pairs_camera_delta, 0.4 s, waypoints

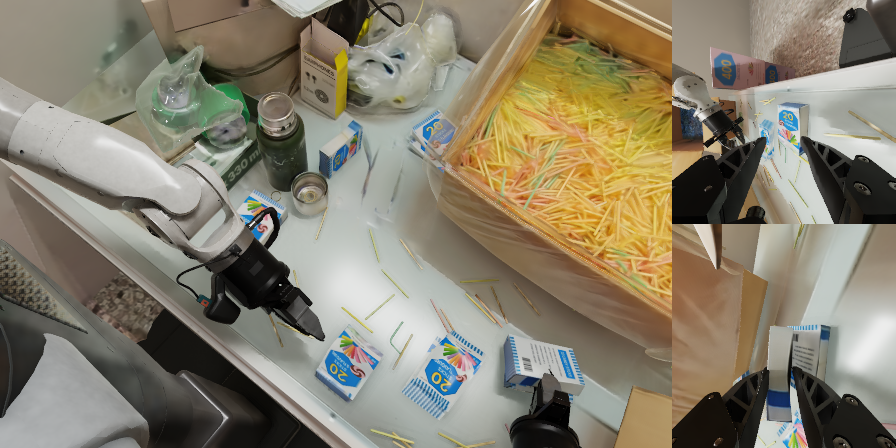R 288 220 682, 35 -51 79, -5 83 56, 25. L -35 150 694, 61 71 34, -49 1 87, 44. Camera 776, 0 -40 -92

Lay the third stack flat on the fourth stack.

R: position x=+2 y=-2 z=-1 rotation rx=+0.2 ry=+0.2 rz=-0.3 grip=-25 | L: position x=+0 y=+0 z=+0 rotation rx=+0.0 ry=+0.1 rz=-0.1 grip=-1
